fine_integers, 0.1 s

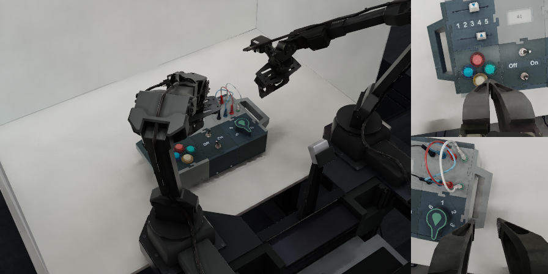R 242 -167 174, 31 10 -94, 13 -99 -6, 29. L 225 118 172, 27 -4 -96, -16 -99 0, 0. Camera -583 597 1072, 60 -39 -70, -55 -83 0
24171,-16726,17404,-30172,-1855,-4967,2900,22498,11811,17181,30869,-2424,4245,0

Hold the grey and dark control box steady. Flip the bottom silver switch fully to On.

25073,-16062,15764,-30704,-863,-4379,2830,21884,8714,16591,31041,-1628,3770,0
